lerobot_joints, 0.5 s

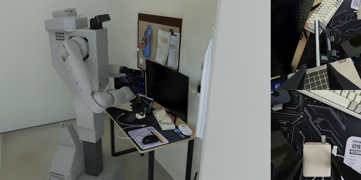R joints -49 -30 94 108 -88 -45 -44, 393 100 84, 25 32 -91, 80 -60 1, 50. L joints -49 12 27 -135 -10 32 42, 285 361 181, 68 -18 -71, -42 -89 -18, 40. Camera 968 -1589 936, -32 88 -34, 94 34 0
{"right_j1.pos": -49.3, "right_j2.pos": -30.4, "right_j3.pos": 94.0, "right_j4.pos": 107.9, "right_j5.pos": -87.8, "right_j6.pos": -44.8, "right_j7.pos": -43.9, "right_grip.pos": 56, "left_j1.pos": -48.8, "left_j2.pos": 12.1, "left_j3.pos": 27.1, "left_j4.pos": -135.1, "left_j5.pos": -9.6, "left_j6.pos": 32.4, "left_j7.pos": 42.4, "left_grip.pos": 44}

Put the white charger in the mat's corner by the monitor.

{"right_j1.pos": -53.1, "right_j2.pos": -31.3, "right_j3.pos": 93.7, "right_j4.pos": 102.9, "right_j5.pos": -87.0, "right_j6.pos": -45.2, "right_j7.pos": -36.6, "right_grip.pos": 41, "left_j1.pos": -48.8, "left_j2.pos": 12.1, "left_j3.pos": 27.1, "left_j4.pos": -135.1, "left_j5.pos": -9.6, "left_j6.pos": 32.4, "left_j7.pos": 42.4, "left_grip.pos": 44}
